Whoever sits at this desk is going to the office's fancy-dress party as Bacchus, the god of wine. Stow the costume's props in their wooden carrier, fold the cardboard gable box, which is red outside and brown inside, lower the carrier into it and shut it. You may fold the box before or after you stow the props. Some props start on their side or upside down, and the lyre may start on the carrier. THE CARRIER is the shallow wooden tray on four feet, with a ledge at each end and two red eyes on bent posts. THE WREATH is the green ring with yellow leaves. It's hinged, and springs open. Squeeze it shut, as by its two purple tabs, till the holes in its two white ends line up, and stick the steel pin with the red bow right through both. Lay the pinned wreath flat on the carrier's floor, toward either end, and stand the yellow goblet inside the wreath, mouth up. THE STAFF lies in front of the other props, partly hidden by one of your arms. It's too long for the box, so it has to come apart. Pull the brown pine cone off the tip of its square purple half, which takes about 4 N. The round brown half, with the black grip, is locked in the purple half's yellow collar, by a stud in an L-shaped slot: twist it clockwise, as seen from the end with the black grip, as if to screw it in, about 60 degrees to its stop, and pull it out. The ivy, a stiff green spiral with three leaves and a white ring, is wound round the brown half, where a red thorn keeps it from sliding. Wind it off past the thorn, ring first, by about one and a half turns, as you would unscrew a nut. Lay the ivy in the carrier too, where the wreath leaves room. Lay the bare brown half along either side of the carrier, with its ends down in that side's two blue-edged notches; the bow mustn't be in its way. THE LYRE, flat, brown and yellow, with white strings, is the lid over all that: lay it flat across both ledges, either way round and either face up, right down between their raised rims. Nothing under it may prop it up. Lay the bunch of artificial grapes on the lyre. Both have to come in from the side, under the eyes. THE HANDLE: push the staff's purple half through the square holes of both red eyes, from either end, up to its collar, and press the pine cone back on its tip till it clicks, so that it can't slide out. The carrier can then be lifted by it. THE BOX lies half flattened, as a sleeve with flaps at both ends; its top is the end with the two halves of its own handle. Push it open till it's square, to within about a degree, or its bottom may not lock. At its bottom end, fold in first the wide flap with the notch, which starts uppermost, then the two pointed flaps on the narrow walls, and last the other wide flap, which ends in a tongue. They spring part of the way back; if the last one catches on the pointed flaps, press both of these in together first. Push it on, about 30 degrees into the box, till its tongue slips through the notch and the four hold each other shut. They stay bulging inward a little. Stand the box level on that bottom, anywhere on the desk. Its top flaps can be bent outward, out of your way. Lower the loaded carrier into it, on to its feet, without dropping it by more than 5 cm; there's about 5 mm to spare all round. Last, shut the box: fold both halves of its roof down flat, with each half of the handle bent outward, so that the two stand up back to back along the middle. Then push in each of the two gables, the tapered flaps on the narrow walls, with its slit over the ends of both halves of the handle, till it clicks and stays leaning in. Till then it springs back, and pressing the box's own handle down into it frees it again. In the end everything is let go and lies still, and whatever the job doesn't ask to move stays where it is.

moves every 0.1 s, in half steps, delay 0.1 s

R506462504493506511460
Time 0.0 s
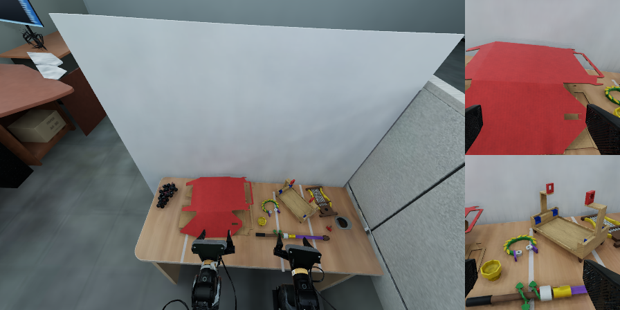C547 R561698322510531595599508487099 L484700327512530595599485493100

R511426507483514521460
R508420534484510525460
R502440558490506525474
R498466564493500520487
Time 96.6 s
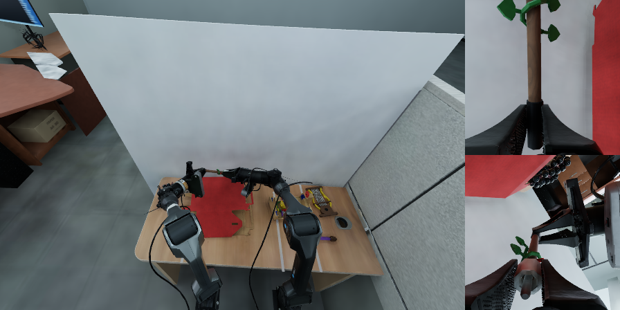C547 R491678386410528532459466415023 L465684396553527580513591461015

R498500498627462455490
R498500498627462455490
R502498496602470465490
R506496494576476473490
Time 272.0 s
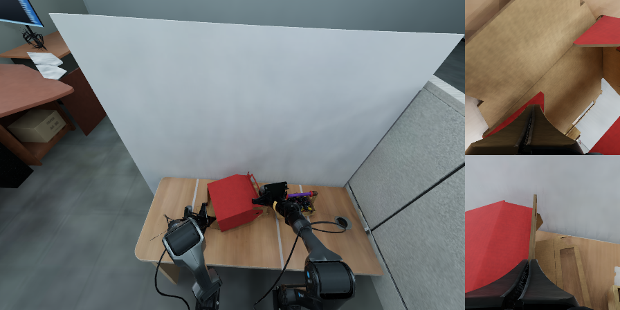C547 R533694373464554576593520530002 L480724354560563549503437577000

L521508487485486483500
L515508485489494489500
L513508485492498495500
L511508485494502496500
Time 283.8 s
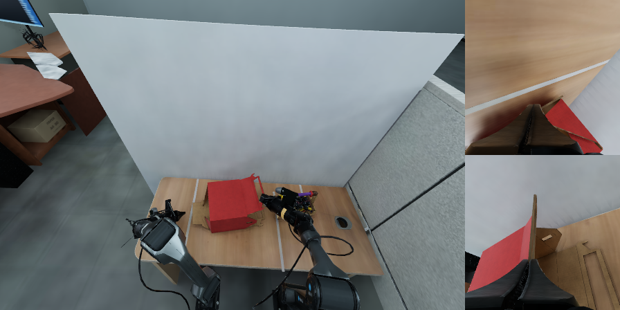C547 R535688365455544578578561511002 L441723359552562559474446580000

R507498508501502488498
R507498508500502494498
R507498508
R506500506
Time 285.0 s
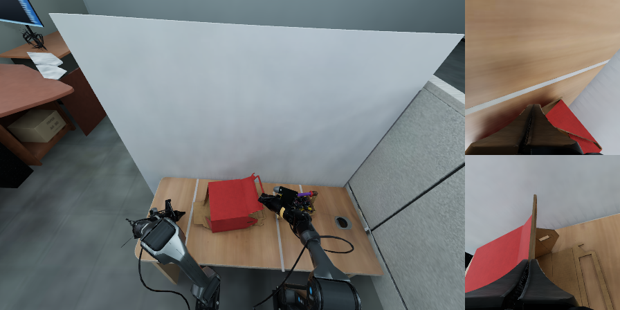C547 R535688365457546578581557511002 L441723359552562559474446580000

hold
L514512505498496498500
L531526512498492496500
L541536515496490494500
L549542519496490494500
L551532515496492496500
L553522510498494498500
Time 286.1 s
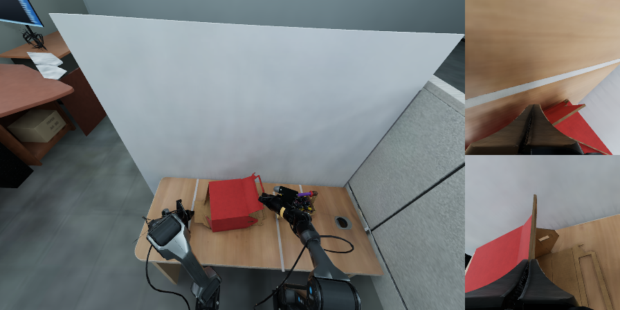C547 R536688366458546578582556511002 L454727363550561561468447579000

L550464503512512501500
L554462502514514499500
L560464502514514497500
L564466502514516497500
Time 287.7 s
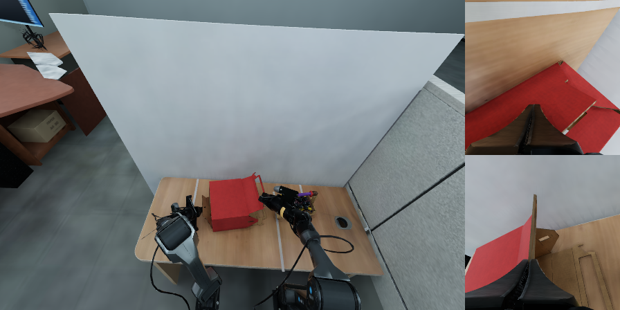C547 R536688366458546579582556511002 L465719364556554563477438575000

hold
L480492497498502502500
L462484497498502506500
L460458497497504512500
L466438498497506516500
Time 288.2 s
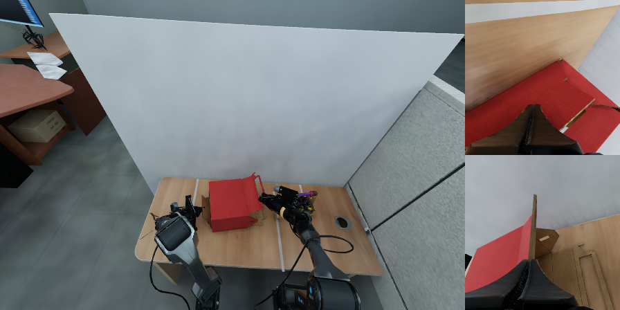C547 R535688365457546578581557511002 L463717364557555561480438576000

L480426499495506520500
L490422499493506520500
L514432495493506522500
L532442494493506522500
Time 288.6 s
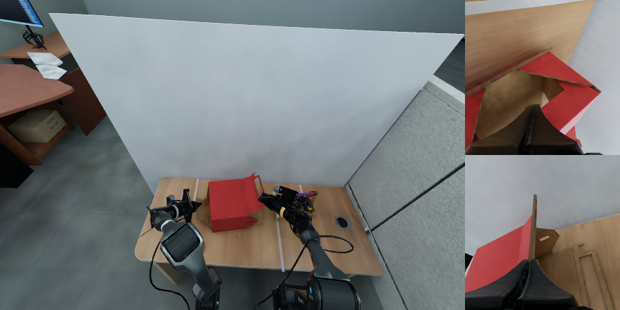C547 R535688365457546578581557511002 L463704363554562557490437577000

L547456489493504520500
L551464491495502520500
L550476493495500520500
L544486495495498518500
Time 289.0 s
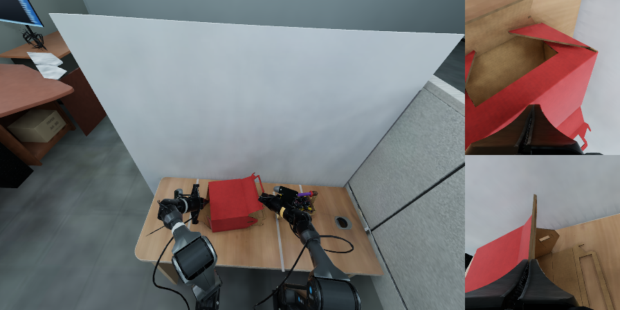C547 R535688365457546578581557511002 L475696360552568552501439579000

L526494498497496514500
L516506505499492510500
L511514509501492508500
L507516514500490506500
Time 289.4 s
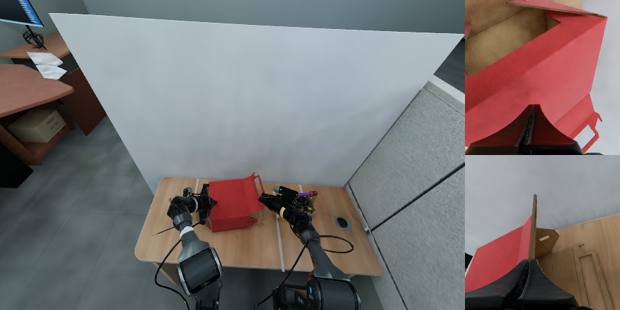C547 R535688365457546578581557511002 L482696359551571549506440580000

L501512514502490506500
L493512515502490506500
L489514515502490504500
L487514515502490504500
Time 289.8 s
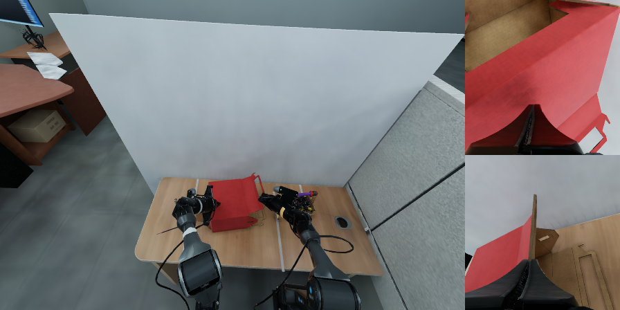C547 R535688365457546578581557511002 L485699358550572549506441581000

L487516515502492504500
L485518515502492504500
L483516515502492504500
L483512515502492504500
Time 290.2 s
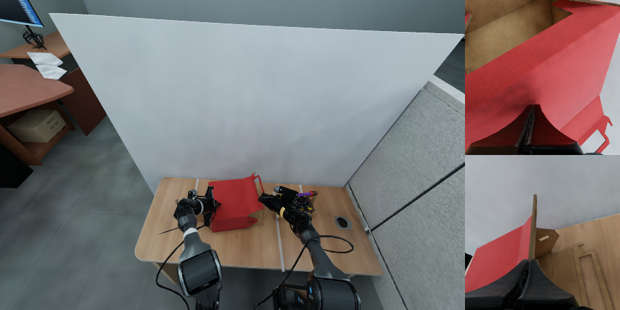C547 R535688365457546578582557511002 L485700358549572549506441580000

L483508515502492504500
L483508513502492504500
L483510513500494504500
L483510513500494504500
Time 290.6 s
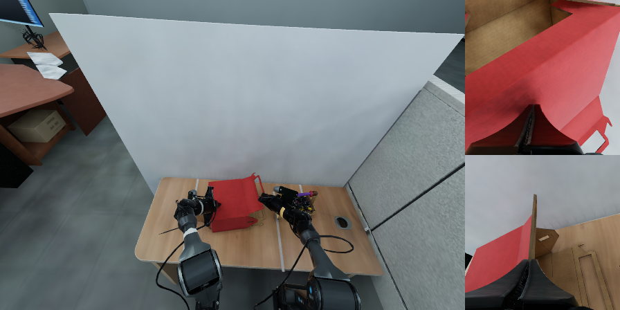C547 R535688365457546578582557511002 L485700359549571550506440580000

L483508511500494504500
L485508509500494504500
L486506507
L490506505
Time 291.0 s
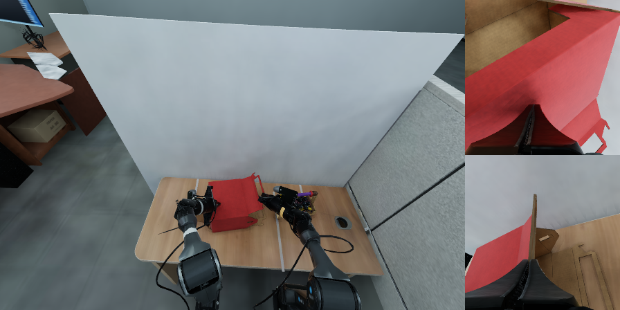C547 R535688365457546578582557511002 L484700360548571552504439579000

L492506503
L494506500
L494506500
L494506500
L496506500
L498506498
L498504498
L498504498
L498504498
L498504498
L498504498
L498504498
L498504498
L498504498
L498504498
L498508498
L498512498
L500510498
L498510498
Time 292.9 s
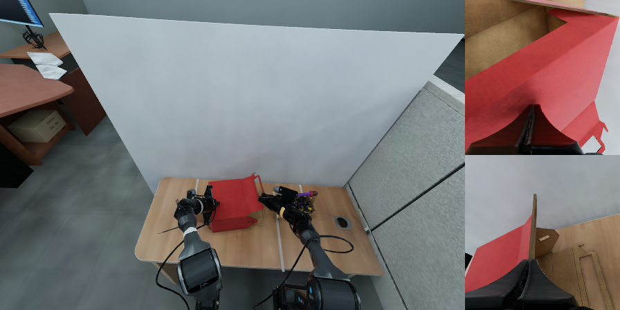C547 R535688365457546578581557511002 L484700361547571552504439579000

R500500498 L500512494
R500500494 L499510492
R501500492 L499510490
R501500490 L501512488
R501500488 L501512486
R501500488 L501512482
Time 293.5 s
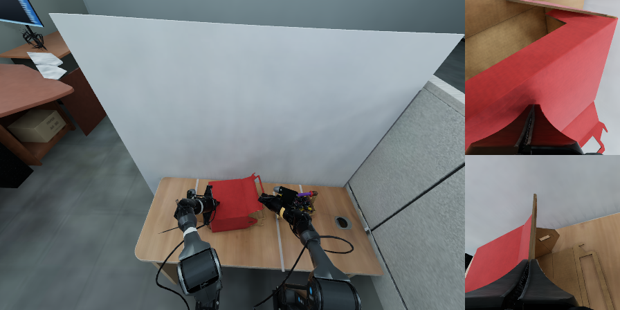C547 R535688365458546578581558510002 L484700361547571553505438579000

R501500490 L501512484
R499500492 L501510484
R500500494 L501510484
R500500494 L501510484
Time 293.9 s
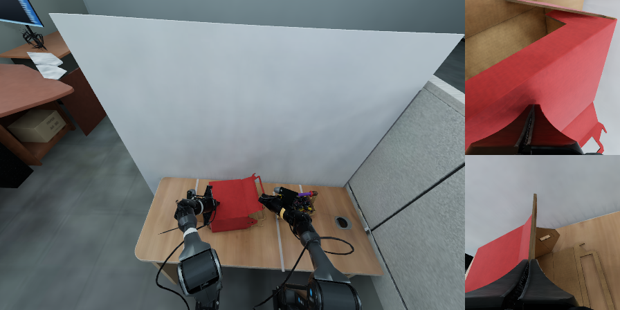C547 R535688364458546578581558510002 L484700361547571553505438578000

R500498496 L501510486
L501510486
L501510486
L501510486
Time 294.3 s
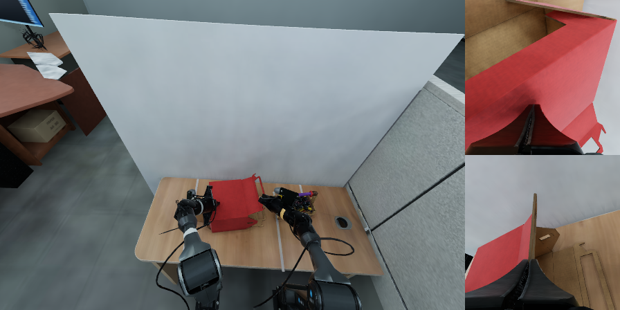C547 R535688364458546578581558509002 L484700360547571553505438578000

L501510486
L501510486
L501510486
L501510486
L501510486
L501512484
L503514480
L503516478
L502516476
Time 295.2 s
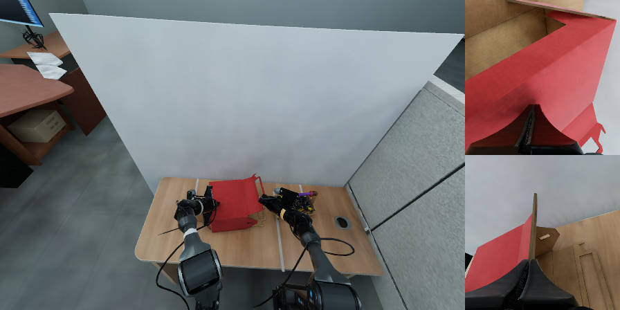C547 R535688364458546578581557510002 L484700360547570554504438578000

L503516478
L503516478
L503516480494502498500
L503516480494502498500
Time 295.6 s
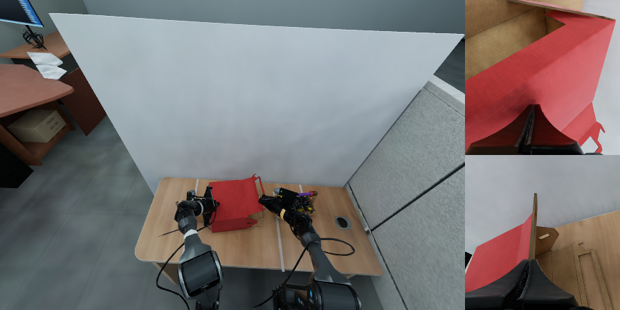C547 R535688364458546578582557511002 L484700360546570554504437578000

L503516480494502498500
L503516480494502498500
L503516480494502498500
L503516480494502498500
L503516480494502498500
L503516480494502498500
L503516480494502498500
L503516480494502498500
L503516480494502498500
R500500498 L503516478494502498500
L504516476494502498500
R500500496 L504516474494502498500
R500500494 L504516472494502498500
R502500494 L504516474494502498500
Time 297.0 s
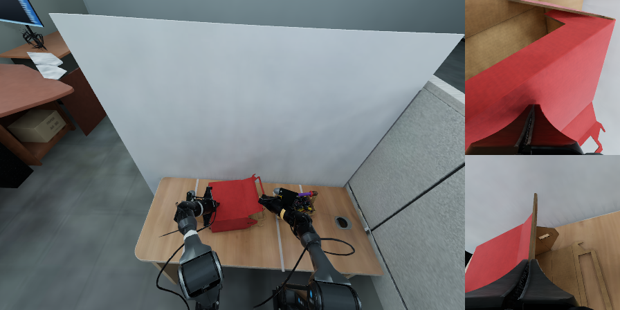C547 R535688363457546578582556511002 L483700359546570555504437578000

R502502496 L504516476492502499500
L507518478492502499500
R502502498 L505516478492502499500
R502502498 L505516478492502499500
R502502498 L505518478492502499500
R502504498 L505518478492502499500
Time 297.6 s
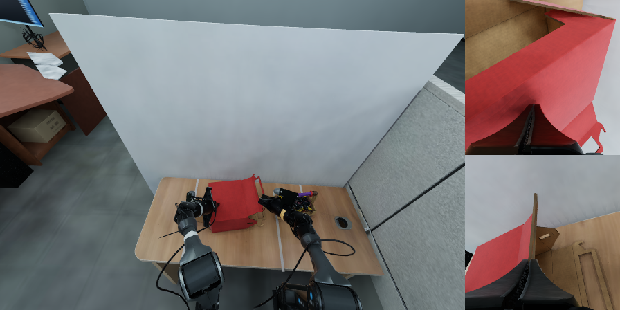C547 R535688363457546578582557512002 L484700359546570555504437577000

L505516478492502499500
L505516478492502499500
L505516478494502498500
L505516478494502498500
L505516478492502499500
L505516478492502499500
L505516480494502498500
L503508486
L501498492498500500500
L485490493
L469480492
L444484496500500496500
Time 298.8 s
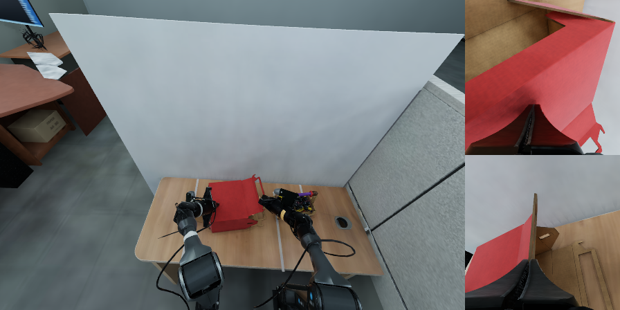C547 R535688363457546578582557511002 L481700359545571554503438578000

L432486501501500492500
L454486499503502490500
L454490505505502490500
L451492511507502487500
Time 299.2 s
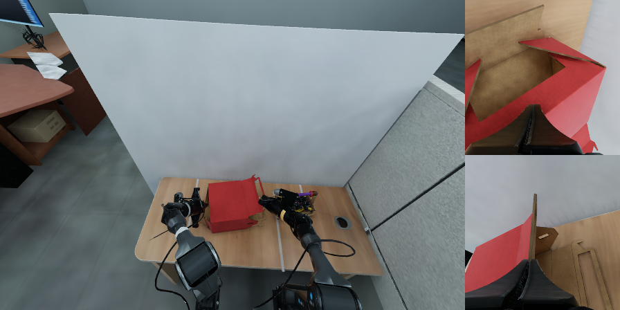C547 R535688363457546578582556512002 L469703359544572554499440580000

L455490515509500485500
L455502515511498485500
L457512515511498485500
L469506512511500487500
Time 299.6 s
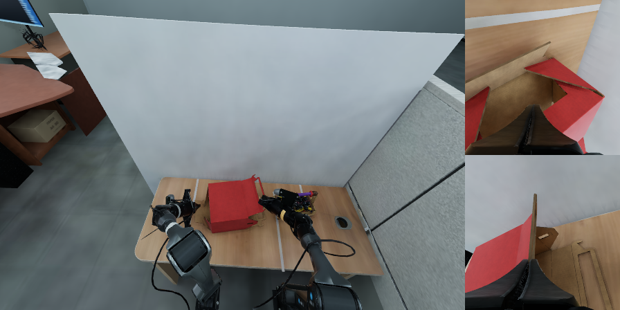C547 R535688363457546578582556512002 L458708360546569556493440580000

L473514512511500487500
L475524510511500487500
L485514509511500489500
L489518511511500491500
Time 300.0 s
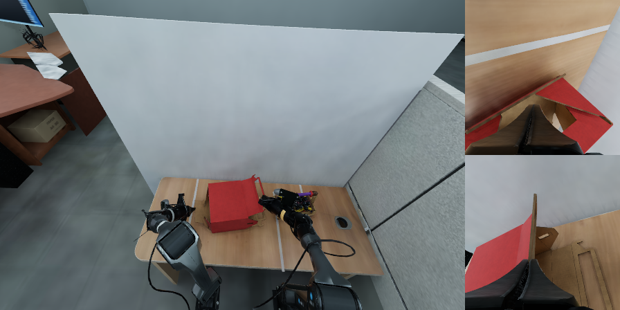C547 R535688363457546578582557511002 L453717360548567557488441580000

L491526513512500493500
L505532514512500493500
L519530513512500493500
L539504513513502491500
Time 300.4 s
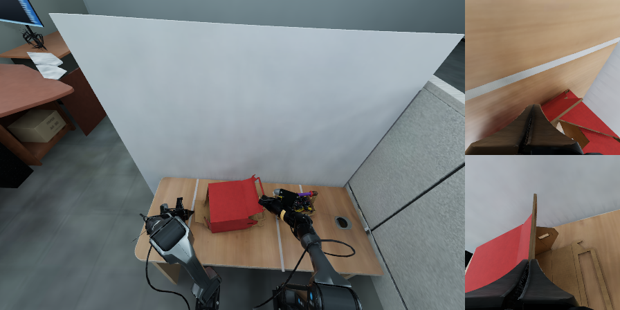C547 R535688363457546578582557511002 L452726361549565558487440579000

L551480517515504489500
L561460518517506487500
L563450518517506487500
L569444517517508487500
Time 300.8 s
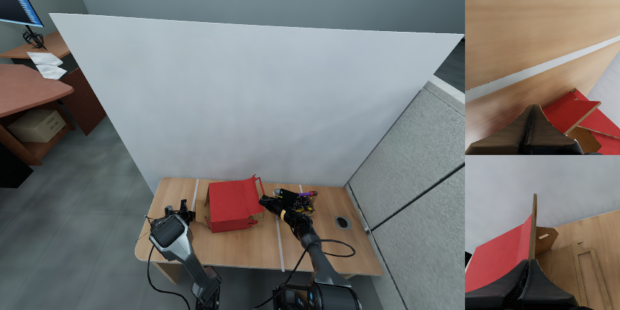C547 R536688363459546578582556510002 L457727362551562559484439578000

L575442517517510485500
R496498500 L579446515517512485500
R496498500 L579448515517510485500
R496498500 L575454515517510485500
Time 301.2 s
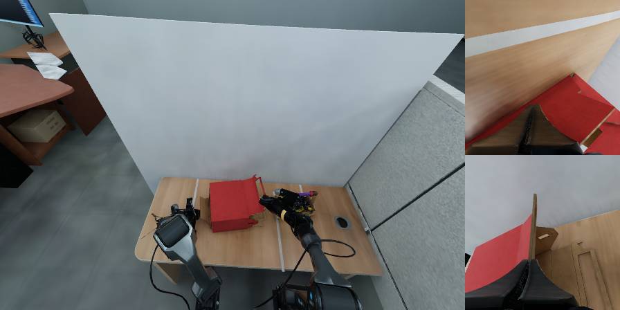C547 R536688363459546578582556510002 L466725363555559559484438577000

R496498500 L569460513517508485500
R496498500 L559462512517508487500
L545464511515506489500
L543466509513508489500
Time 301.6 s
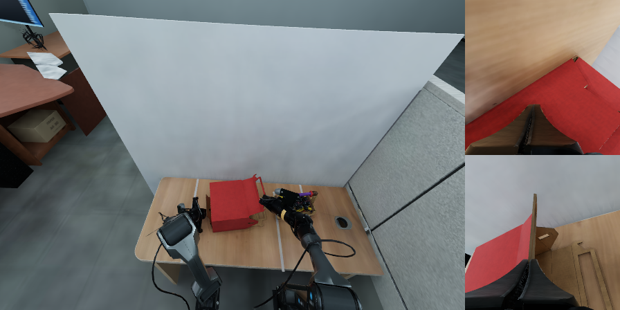C547 R536688363459546579582556510002 L472724364557556560483436575000

R496502498 L543468507513508489500
R496502498 L547470507513508487500
R496502496 L547472507513508487500
R496502498 L547474507511508487500
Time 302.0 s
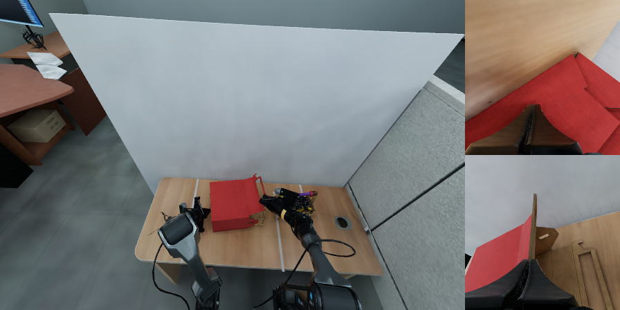C547 R536688363459546579582557510002 L474724365558555561483435574000

R496502498 L548474505511508487500
R496502496 L546472503511510487500
R494502496 L544472499509510487500
R494502496 L542472499509510487500
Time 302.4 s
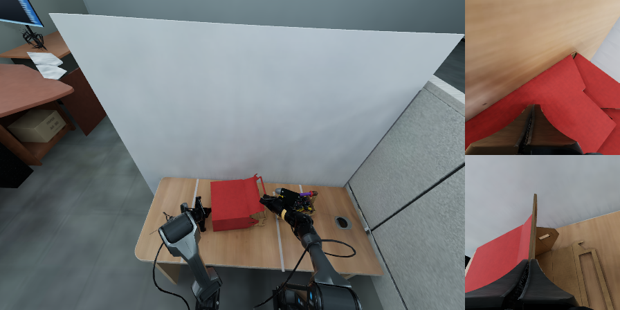C547 R537688363460546579582557509002 L475725366557554562482434573000

R494502496 L542472497509510487500
R494502496 L542472497509512487500
R494502496 L542470497509512487500
R494502496 L540472497507510487500
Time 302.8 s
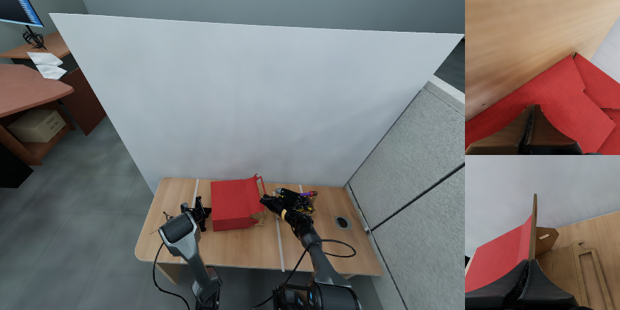C547 R537688363460546579582557509002 L475725366557553562482434573000

R494502496 L540472497507510487500
R492502497 L536472498507510487500
R490502497 L532472498507510489500
R490502497 L532472496507510489500
